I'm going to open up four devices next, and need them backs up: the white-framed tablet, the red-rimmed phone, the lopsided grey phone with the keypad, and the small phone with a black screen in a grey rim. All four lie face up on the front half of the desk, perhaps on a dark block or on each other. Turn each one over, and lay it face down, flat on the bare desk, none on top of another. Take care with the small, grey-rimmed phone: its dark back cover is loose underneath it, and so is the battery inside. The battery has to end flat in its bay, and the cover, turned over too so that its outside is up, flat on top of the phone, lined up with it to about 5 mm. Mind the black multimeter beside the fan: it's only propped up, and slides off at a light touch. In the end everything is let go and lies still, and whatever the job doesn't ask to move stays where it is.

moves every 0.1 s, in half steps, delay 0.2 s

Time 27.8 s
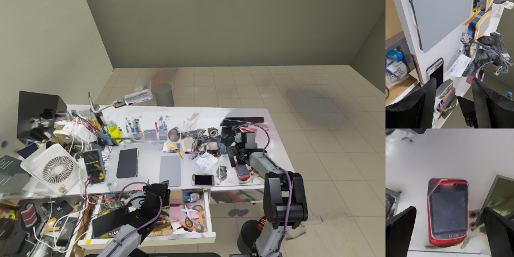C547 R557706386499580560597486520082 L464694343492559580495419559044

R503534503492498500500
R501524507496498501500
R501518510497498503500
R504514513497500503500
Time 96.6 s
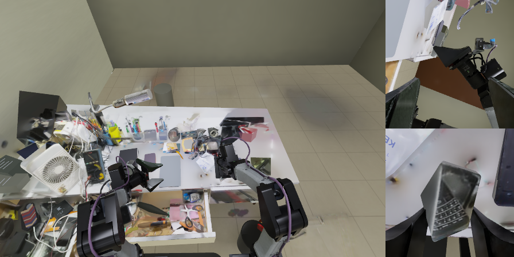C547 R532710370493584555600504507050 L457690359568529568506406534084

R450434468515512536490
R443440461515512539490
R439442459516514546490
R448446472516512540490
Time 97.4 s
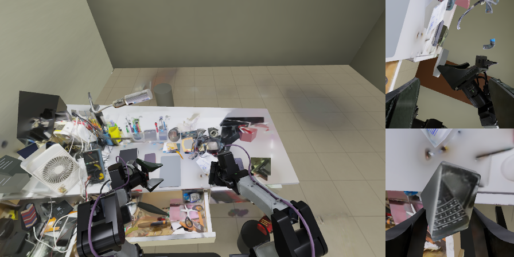C547 R519703356476579557595530498050 L457690359568529568506406534084

R430428481520512553490
R441434485519510546490
R437430480516510551490
R430426481516512554490
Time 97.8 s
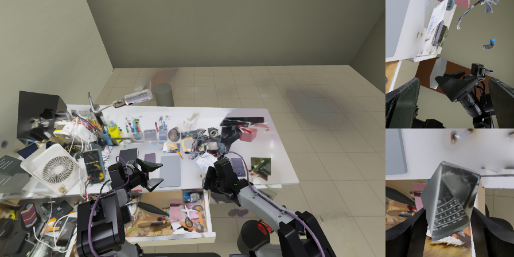C547 R511702348466574558589545495050 L457690359568529568506406534084

R438430485516510548490
R430428487513508551490
R422424494513510557490
R432426499513508551490
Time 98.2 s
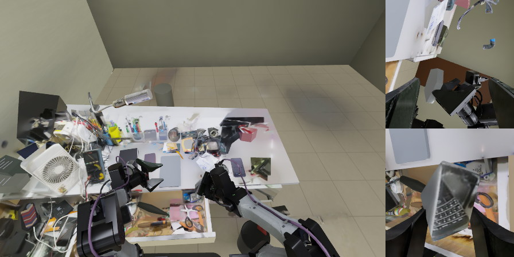C547 R502701342456569558581559491050 L457690359568529568506406534084

R423426507510506554490
R415426521509506558490
R425432522509504550490
R420436529504502554490
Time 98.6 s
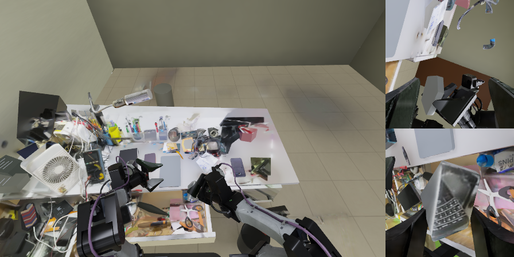C547 R493698340447562558569571488050 L457690359568529568506406534084

R416428542503502558490
R426426541507500554490
R418416551507498557490
R408394563510496562490
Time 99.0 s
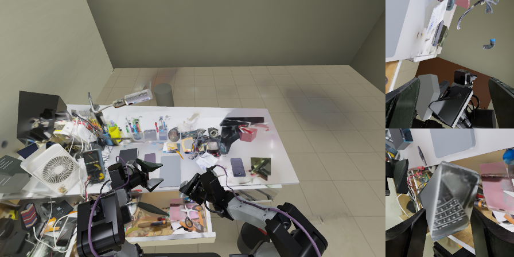C547 R483702341439558555558579480050 L457690359568529568506406534084

R422392561514496555490
R444396545516498546490
R441398545513496548490 L479502509500498500500
R425404561507494554490 L459504520501494499500
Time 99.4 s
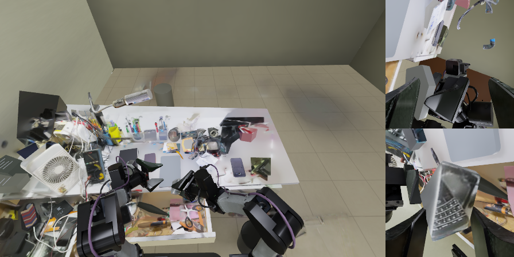C547 R474702346431551551545586476050 L457690359568529568506406534084

R432412559506494550490 L460502519
R436408558505494551490 L453502523500494497500
R438400557505492551490 L447498526503494497500
R435400559505492551490 L441498528503494497500
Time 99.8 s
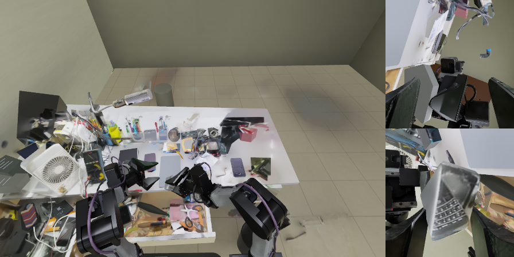C547 R465702351424544547534589471050 L451692363564530571504407536084

R438406557503492550490 L443498524502494496500
R444408551503492547490 L454498519503496494500
R449410548505492543490 L463498516502498493500
R459410544506494538490 L471498514502500493500
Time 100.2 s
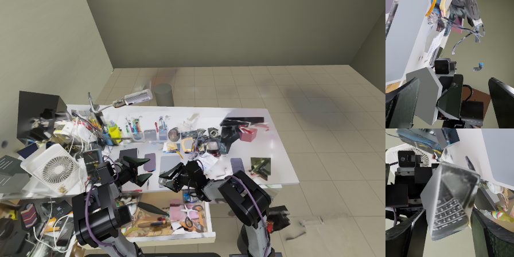C547 R456701357416536542522591465050 L440692369558529576500407536084

R472412535509496533490 L484492510503502494500
R478416532511496529490 L496490507503504494500
R481420532514498526490 L503490503502506496500
R481422532514498523490 L504492504502506496500
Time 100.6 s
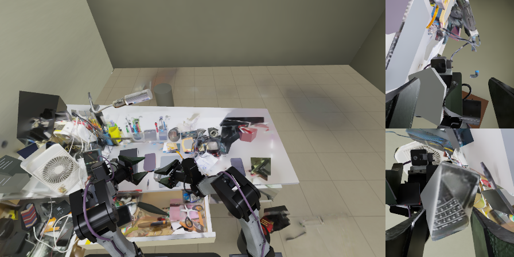C547 R450700361412530538514591461050 L434693371555529578498407536084

R482424531514500523490 L506492503502506496500
R482424531514500523490 L508496503500504494500
R482426531512498521490 L508498503500504494500
R482428528514498520490 L507496504500504494500
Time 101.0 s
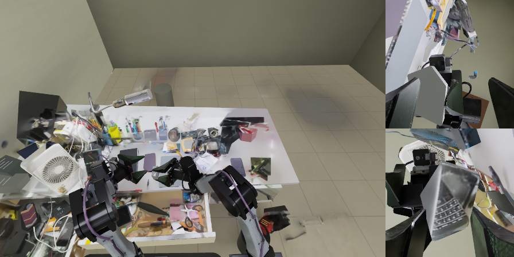C547 R447699363411528537512591460050 L434693372555528578498406535084

R488428522514498520490 L508496503502504496500
R494430520514500517490 L508494503502504496500
R497434517514500517490 L510494502503506497500
R497432517514500517490 L508496500
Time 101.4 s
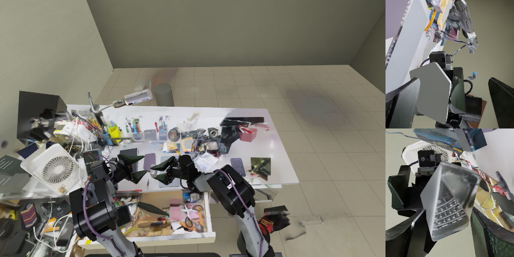C547 R445698365410526536510591459050 L434693373555528579497407536084

R497432517514500517490 L508496500
R497432517515500516490 L507496499
R497436517515502516490 L507494499
R501448513512502513490 L507496499
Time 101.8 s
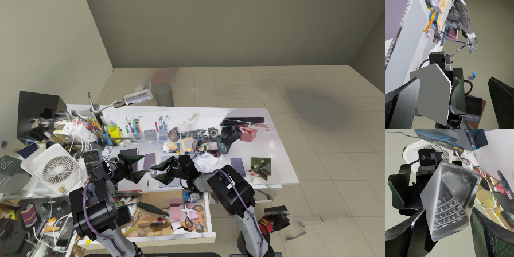C547 R445697365410525535509591459050 L433693373555528579497407535084

R501462507508502509490 L504498499
R500474503506500506490 L504500499
R500480500
R500482500
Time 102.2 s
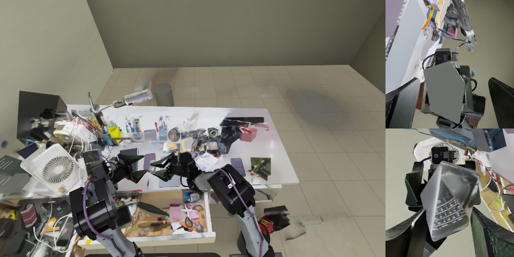C547 R444693367409519537504593463050 L434692373557527578496406535084

R500486500
R500488500
R500488500
R500490500
R500490500
R500494500
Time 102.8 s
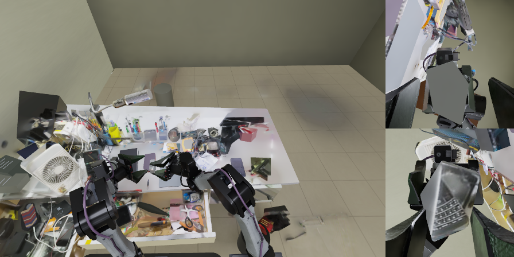C547 R444691367409517537503593464050 L434692373557526578496406535084

hold
hold
R500504500
hold
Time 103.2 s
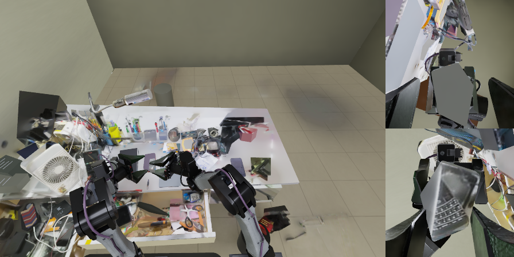C547 R444690367409516537503594465050 L434692373557526578496406535084

R500504500
R500504500
hold
R500504500 L511500503
R501504499 L525502506500498503500
L534502506
L532504505498496504500
L521504502498492504500
L513500502500492506500
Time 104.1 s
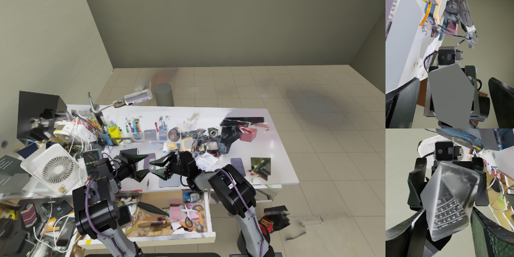C547 R444690367409516537503594465050 L439692374560526576498406534084

L510498502500490506500
L510494502501492504500
L508492500501492504500
L506490500503492503500
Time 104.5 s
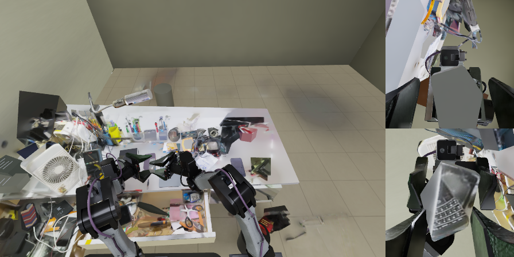C547 R444690367409516537503594465050 L443694374559527576498407535084

L503490500504492504500
L500488500504492504500
L497488500503492506500
L493488498503492506500
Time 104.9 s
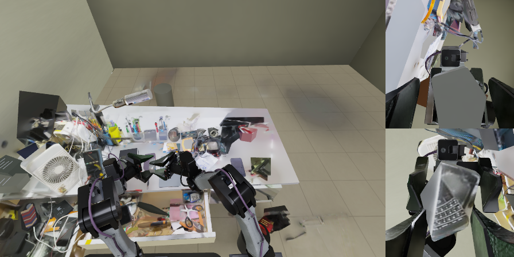C547 R444690367409516537503594465050 L445694374559528576498407536084

L490488498501492504500
L492488497501492504460
L492490497503494503460
L493496496500494503460
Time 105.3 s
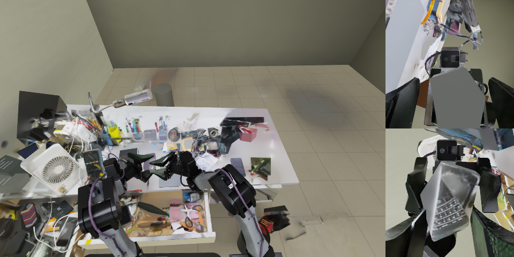C547 R444690367409516537503594465050 L445693375558528576498406535077

L493498496500496503460
L494498497500496503460
L494498497500496503460
L497498497
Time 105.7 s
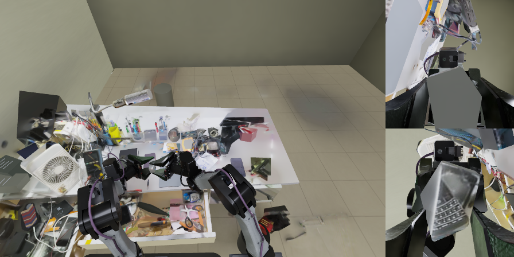C547 R444690367408517537503594465050 L444693375558527577498406535059

R501504501
R500506503
R501506501
R501506501
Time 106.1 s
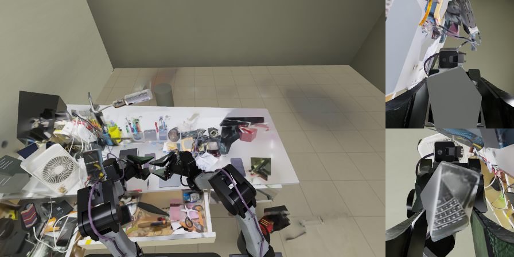C547 R444689367408516536503594465050 L444692374557528578499406535059

R501506501
R501506501
R501506501
R500506503
R500506503
R500504503
R500504503
R500504503
R500504503
R500504503
R500504500500502497536
R499504501500502497536
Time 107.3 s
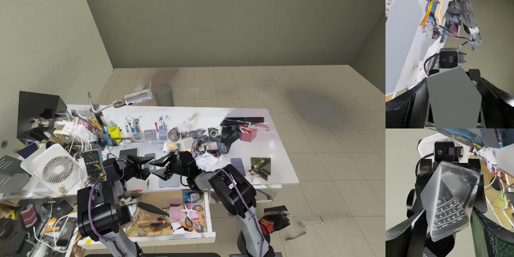C547 R444689367408516536503593465050 L444692374556528578499406535059

R501504501501502499532
R499504499
R499504496 L500496503
R499502496 L500496503
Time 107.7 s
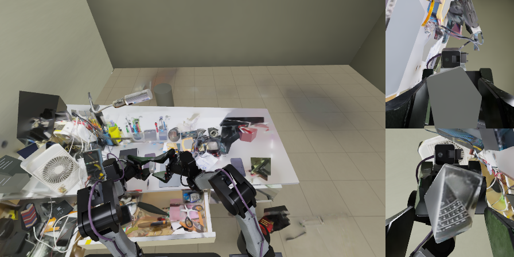C547 R444689367409516538502594465085 L444693374556529577501406534059

R499502496 L500496503
R528506498 L499498501
R558508500 L499502501501500501490
R561504500
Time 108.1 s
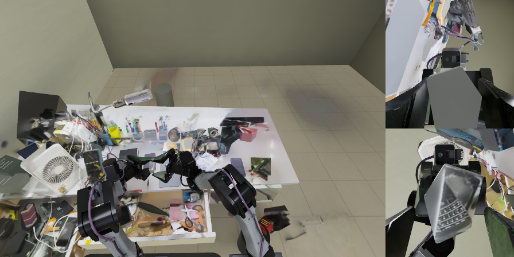C547 R445690367409517538503594465085 L444693374556529577500406534059

R563486482506496497460 L510506502503504511490
R555474456513492496460 L523510503504504521490
R558476433514488492465 L534514504505506531490
R538480447513488493488 L531506504506506527490
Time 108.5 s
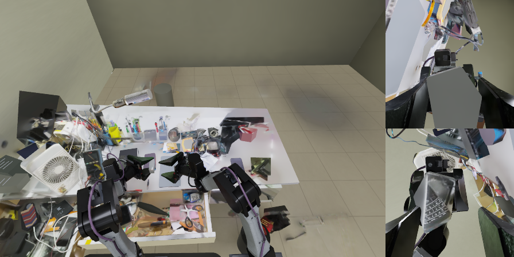C547 R456696368412523541506592461058 L444694374556530578501406535059

R536492448514490486493 L532506505506508530490
R538504439516492479500 L530508505506508536490
R544516427513494473500 L532510505505508537490
R547518427516498468500 L537504506509510541490
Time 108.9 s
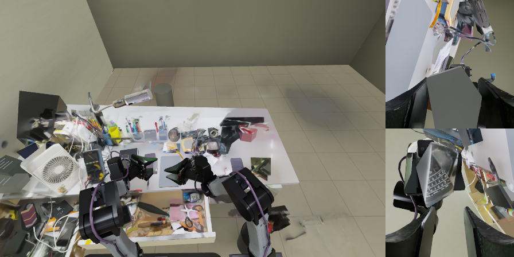C547 R463694360412525541512594468035 L448696374554535577513407534059

R548524429518500466500 L535502511510510543490
R544528436515500466500 L529500513512508541490
R548534437515500464500 L531500515510508543490
R555536442516502462500 L529500516512508544490
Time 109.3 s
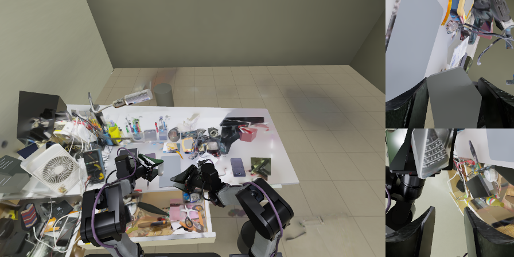C547 R472694349416532543525594477035 L454698373551544574530410532059

R556536446515502464500 L527496516512508541490
R563536450516502462500 L527496516510508543490
R569538456516504462500 L527496516512508544490
R567538460515504464500 L527492516512508541490
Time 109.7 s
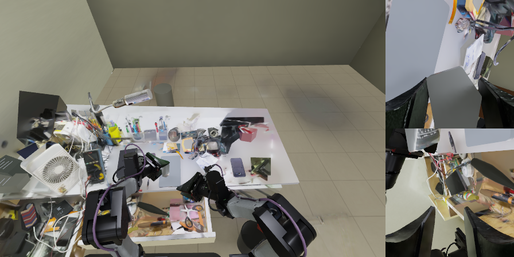C547 R480697341422540548539591486035 L459701373546551573547417529059

R574538465515504464500 L527492516513508543490
R581540472516504462500 L525492518513506543490
R580538473513504465500 L524490519512506541490
R587538478514506462500 L525490518513506543490
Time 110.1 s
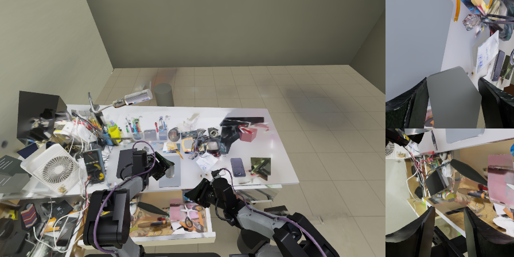C547 R490699335429545554552586496035 L464703373539557572563426525059

R590538478514506459500 L524488519513506543490
R585540476511504462500 L524488519515506541490
R588542474509504461500 L522486520515506541490
R593548472508506459500 L522488520513506543490
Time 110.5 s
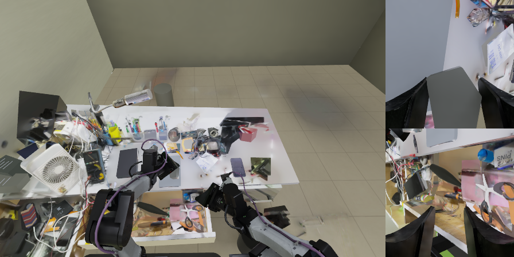C547 R503700333438548562563577504035 L470705373532562571576438520059

R591546471507506461500 L522490520512506541490
R594544477507506461500 L522492520512506541490
R595546481502504459500 L522500520510504543490
R594546482502504459500 L521506519509504544490
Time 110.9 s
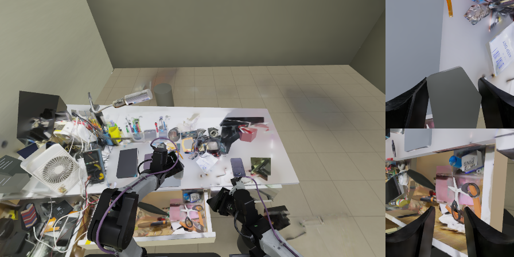C547 R516702331449549570575566508035 L475704374525564573586451513059

R585542496498502460500 L522512517506504544490
R576534510495498460500 L521518516506504544490
R570526524497496462500 L518518516506504544490
R556508541495494463500 L521520516506504544490
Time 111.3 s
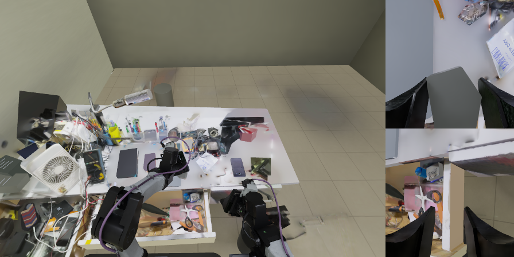C547 R532704333465552578586550505035 L479705375517565575594466508059

R541480563502492465500 L522518517506504544490
R535462583506494466500 L524518516507504545490
R525462570512496478500 L512512516506502536490
R531466573509500475500 L514524514505500528490
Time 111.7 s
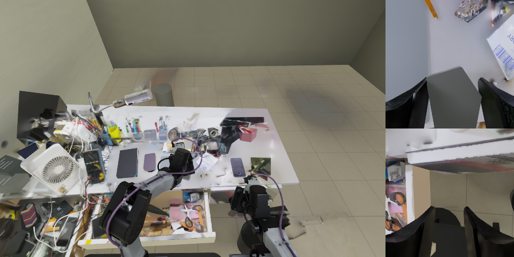C547 R542710337477564573594533502035 L484707375508565575598483504059

R536464581503500472500 L518534516504500524490
R539466590499502467500 L527542516504500521490
R545468596498502469500 L525540515505502517490
R548474587494500470500 L517528520510500510490
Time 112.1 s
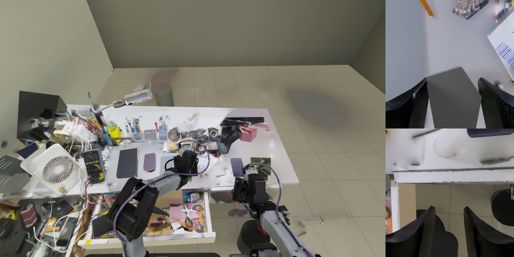C547 R546708347484567572598520503035 L486712375502566575600494502059

R546484580489500471500 L509518527511498506490
R540502565488498479500 L507518524511498506490
R533520546486498483500 L505526517508500506490
R522524523487498490500 L504522513507500507490
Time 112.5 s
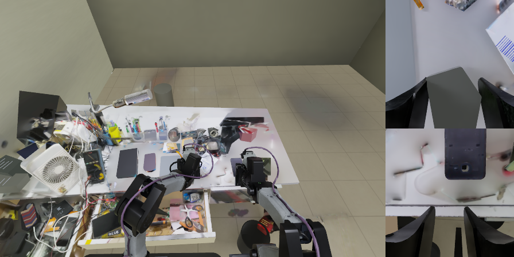C547 R552704362494569572600506502035 L488717375501566575600497502059

R511514512492500494500 L503518511507500507490
R504500507 L501516507504500507490
R504496507 L500516506503500509490
R503496509 L498518504503500509518
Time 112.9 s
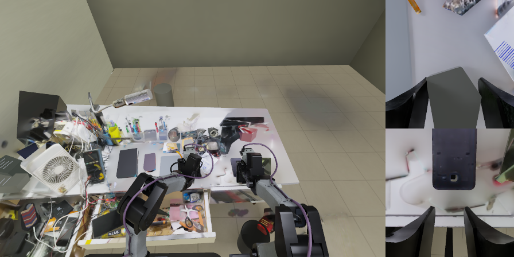C547 R555707365497573568600501503035 L489718377501565576600496502059

R503496509 L498518504503500509518
R503500506 L500514503501500507516
R501504499 L500508500
R502506496 L500506497
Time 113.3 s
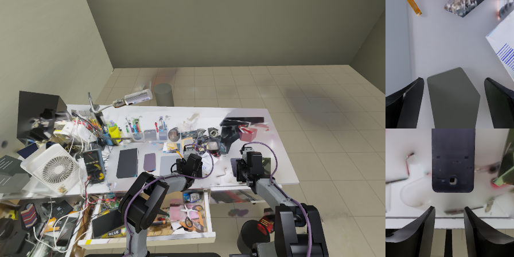C547 R555706367497572569600501503035 L489719378500564577600498502075

R500504497 L500506497
L500506497
L500498497500500500500
L499492496
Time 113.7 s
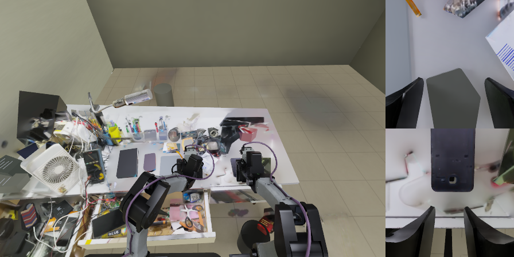C547 R555707366498574568600500503035 L489719378499563578600500502075

L499482496503500497500
L499472496504500496500
L499458496507500496500
L500446494510500493500
L499432496513500490500
L500418497516500490500
L502402490511500492510
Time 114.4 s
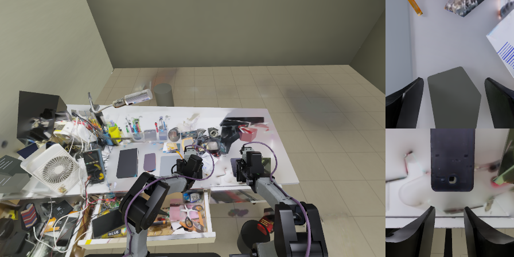C547 R555707366498574568600500503035 L489718377499563578600500502075

L502394479507500493510
L500408450499500499506
L499424438496500501500
L499442435493498501500
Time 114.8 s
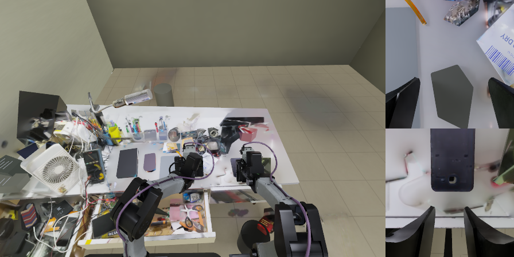C547 R555707366498574568600500503035 L489708376501559581600497501084

L493458440491496503500
L486470450491494503500
L485474456493494501500
L487474460494494500500
